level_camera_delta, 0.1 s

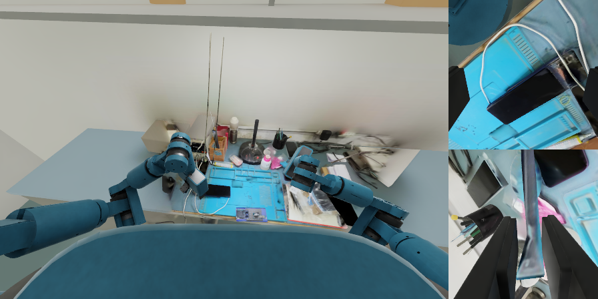R 332 612 463, 23 79 57, -52 60 -61, 15. L -129 606 316, 0 100 0, -72 0 69, 72. Base. Head 0 48. Camera 782, -1 74 67, 100 1 0

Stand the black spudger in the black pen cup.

R508485513507521515493 L500500500500500500499 B500500500 E500499
